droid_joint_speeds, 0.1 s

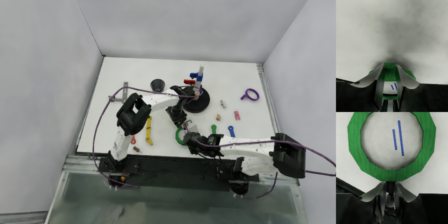R joints 72 76 36 -24 19 34, 121 -69 37, 45 28 -85, 53 -85 0, 15. L joints -47 120 90 -61 0 -78, 240 6 40, -1 1 -100, 53 -85 -2, 18. Camera -159 42 930, 47 3 -88, 6 -100 0

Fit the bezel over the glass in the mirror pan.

[0.03, 0.04, 0.03, 0.02, -0.03, -0.01, 1.00, -0.03, -0.01, -0.01, 0.00, -0.07, -0.04, 1.00]
